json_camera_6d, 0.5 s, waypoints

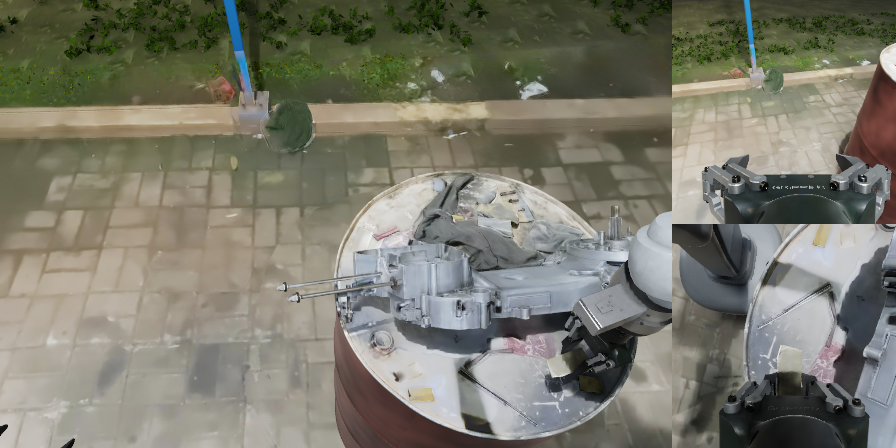R 369 215 729, -1 59 81, -33 -76 56, 28. L -413 290 648, 16 -30 94, 98 14 -12, 102. Camera 834, 0 -58 -81
{"right": {"position": [0.369, 0.215, 0.729], "rotation": [-0.945, 0.260, -0.198, -0.327, -0.763, 0.558], "gripper": 0.028}, "left": {"position": [-0.413, 0.290, 0.648], "rotation": [0.094, -0.944, -0.315, 0.983, 0.139, -0.124], "gripper": 0.102}}

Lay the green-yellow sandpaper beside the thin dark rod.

{"right": {"position": [0.370, 0.247, 0.776], "rotation": [-0.969, 0.199, -0.143, -0.245, -0.786, 0.568], "gripper": 0.000}, "left": {"position": [-0.413, 0.290, 0.648], "rotation": [0.094, -0.944, -0.315, 0.983, 0.139, -0.124], "gripper": 0.102}}
